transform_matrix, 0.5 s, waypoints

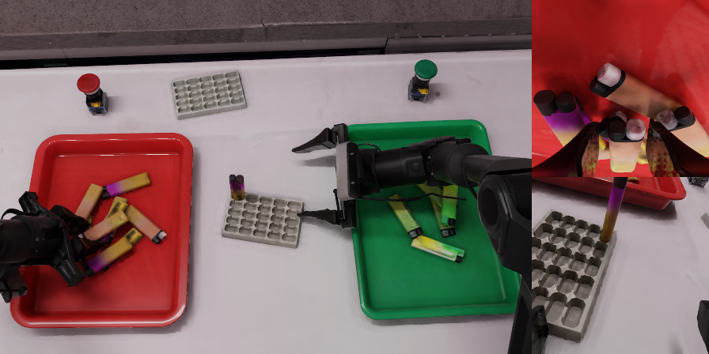R 386 -81 33, 12 88 -46, 97 0 24, 100. L 311 255 34, 26 -45 -86, 85 53 -1, 33. Camera -2 0 871, 43 -2 -90, -6 -100 0
right matrix: -0.209 0.971 0.119 0.386 0.479 -0.004 0.878 -0.081 0.853 0.241 -0.464 0.033; gripper: 0.100
left matrix: -0.454 0.851 0.265 0.311 0.725 0.525 -0.445 0.255 -0.518 -0.010 -0.855 0.034; gripper: 0.033

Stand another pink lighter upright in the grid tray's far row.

right matrix: -0.202 0.973 0.114 0.385 0.497 0.002 0.868 -0.083 0.844 0.232 -0.484 0.028
left matrix: -0.443 0.855 0.271 0.314 0.734 0.519 -0.438 0.255 -0.515 0.005 -0.857 0.035
